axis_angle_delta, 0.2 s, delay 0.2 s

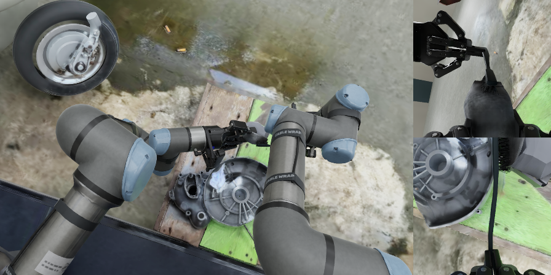R 727 -243 326, -29 10 -95, 85 49 -20, 6. L 690 -92 337, 58 -73 -35, -45 7 -89, 44. Camera 373 -106 1445, 21 12 -97, 48 -88 0

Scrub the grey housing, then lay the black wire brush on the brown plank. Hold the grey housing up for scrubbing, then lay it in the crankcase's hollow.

right position: 1.0 -0.3 -0.4; rotation: 0.40 -0.12 0.91 4.8; gripper: 0.0
left position: 0.0 0.0 0.0; gripper: 0.4
